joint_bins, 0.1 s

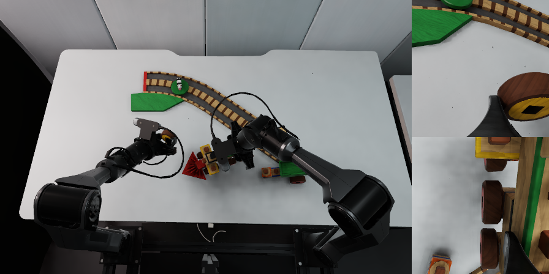R joints 41 103 -71 3 51 -75, 277 -44 137, 12 18 -98, 92 36 18, 31. L joints -9 93 -27 44 -28 -44, 324 177 104, 60 -39 -69, -31 -92 25, 51. Camera -5 37 954, 37 1 -93, 2 -100 0

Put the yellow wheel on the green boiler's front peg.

126 130 124 128 132 124 38 125 125 133 144 113 133 91
